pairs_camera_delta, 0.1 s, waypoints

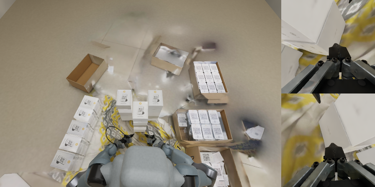R 47 427 1378, -64 -25 73, 24 -96 -12, 0. L -72 424 1376, 63 -24 74, 31 95 4, 0. Camera 1499, 1 -48 -88

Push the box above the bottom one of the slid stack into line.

R: position x=-10 y=-3 z=-1 rotation rx=-0.1 ry=-0.3 rz=+0.5 | L: position x=+7 y=-2 z=+1 rotation rx=-0.2 ry=+0.1 rz=+0.3
